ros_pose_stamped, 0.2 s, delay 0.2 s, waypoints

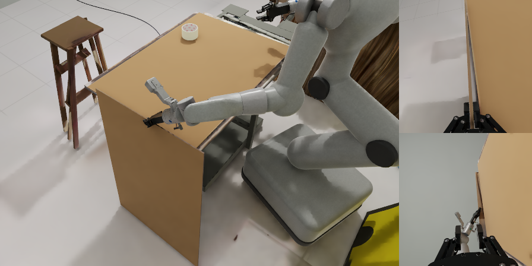R 407 69 197, 26 96 -8, -2 -8 -100, 24. L 245 745 34, 70 37 -61, 34 -92 -17, 6. Camera -532 996 913, 54 -34 -77, -54 -84 0
right_pose: {position: {x: 0.4070, y: 0.0693, z: 0.1973}, orientation: {x: -0.730, y: 0.098, z: -0.090, w: 0.670}}
right_gripper: {position: 0.0242}
left_pose: {position: {x: 0.2452, y: 0.7446, z: 0.0340}, orientation: {x: -0.889, y: -0.119, z: -0.414, w: 0.153}}
left_gripper: {position: 0.0056}

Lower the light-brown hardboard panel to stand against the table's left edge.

right_pose: {position: {x: 0.4069, y: 0.0692, z: 0.1971}, orientation: {x: -0.730, y: 0.097, z: -0.090, w: 0.670}}
right_gripper: {position: 0.0248}
left_pose: {position: {x: 0.2439, y: 0.7427, z: 0.0358}, orientation: {x: -0.885, y: -0.115, z: -0.424, w: 0.154}}
left_gripper: {position: 0.0000}
